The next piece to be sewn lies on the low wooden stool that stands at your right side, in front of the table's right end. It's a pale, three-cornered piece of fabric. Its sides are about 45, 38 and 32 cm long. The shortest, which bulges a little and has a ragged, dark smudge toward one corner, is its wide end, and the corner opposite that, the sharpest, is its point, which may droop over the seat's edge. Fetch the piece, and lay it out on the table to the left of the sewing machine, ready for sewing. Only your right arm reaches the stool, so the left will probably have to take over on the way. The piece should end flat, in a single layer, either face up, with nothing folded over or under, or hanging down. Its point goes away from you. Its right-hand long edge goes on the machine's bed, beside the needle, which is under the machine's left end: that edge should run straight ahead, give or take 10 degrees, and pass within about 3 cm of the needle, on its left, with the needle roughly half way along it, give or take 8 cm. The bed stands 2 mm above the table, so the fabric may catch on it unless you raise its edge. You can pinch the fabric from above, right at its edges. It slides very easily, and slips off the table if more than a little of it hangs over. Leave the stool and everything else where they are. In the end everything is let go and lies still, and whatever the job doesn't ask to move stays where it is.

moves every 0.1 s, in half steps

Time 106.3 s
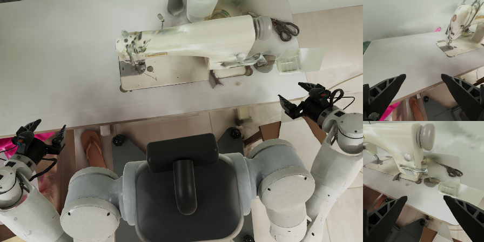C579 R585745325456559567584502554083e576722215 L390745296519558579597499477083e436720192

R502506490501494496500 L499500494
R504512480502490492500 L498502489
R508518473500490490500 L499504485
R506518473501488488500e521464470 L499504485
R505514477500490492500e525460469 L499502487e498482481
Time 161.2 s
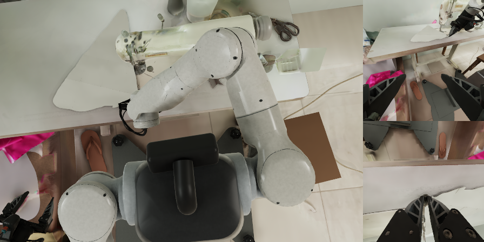C579 R456770323480592534403485482009e520655318 L382753238519558579597499477082e443689170

hold
hold
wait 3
R500500500500500498520
R500500500500500498520
R498500500500500500515
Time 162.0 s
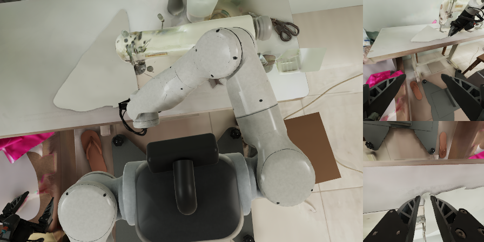C579 R456770324481592534403486483026e520655318 L382753238519558579597499477082e443689170

hold
hold
hold
hold
R501490494500500500516
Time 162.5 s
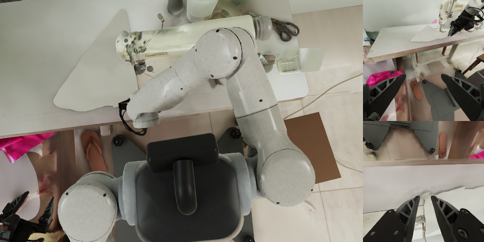C579 R456770323481592534403486483031e520655318 L382753238519558579597499477082e443689170

R503480488500500500516
R503474486500500500509
R504472489
R504472489e517492506
R504476491e517496506
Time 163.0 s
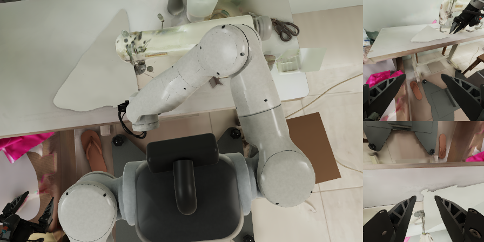C579 R457764320481592534402486483043e522651318 L382753238519558579597499477082e443689170

R503478486500500500517
R503476486500500500517
R503472488502500500509
R504472489
R503472486e514490503
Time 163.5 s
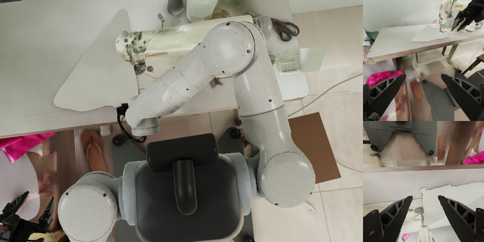C579 R458758316481592535402487482060e524648318 L382753238519558579597499477082e443689170

R504476491e516494503
R503476488500500502517
R503474488500500502517
R503472488500500500509
R504474489
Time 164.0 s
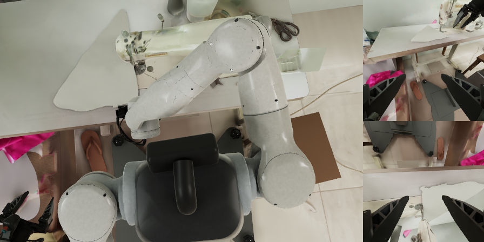C579 R458752313481592534403486482076e526645318 L382753238519558579597499477082e443689170

R503472488
R504476491
R501486494
R502496500
hold
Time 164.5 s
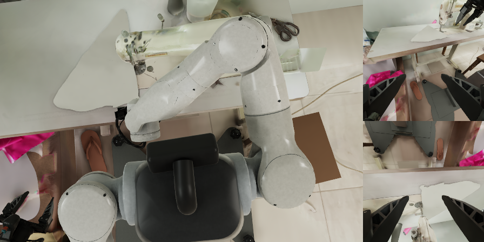C579 R459748311481592534403486482076e527643317 L382753238519558579597499477082e443689170

hold
hold
hold
hold
hold
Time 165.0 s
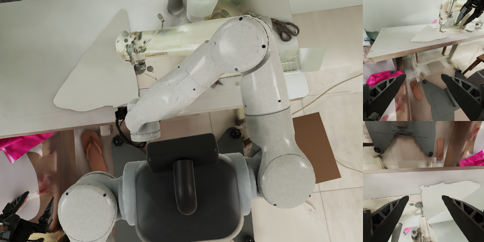C579 R459748311481592535403486482076e527643317 L382753238519558579597499477082e443689170

hold
hold
hold
hold
hold
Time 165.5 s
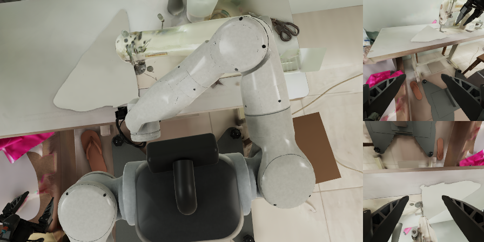C579 R459748311481592535403486482076e527643317 L382753238519558579597499477082e443689170

done
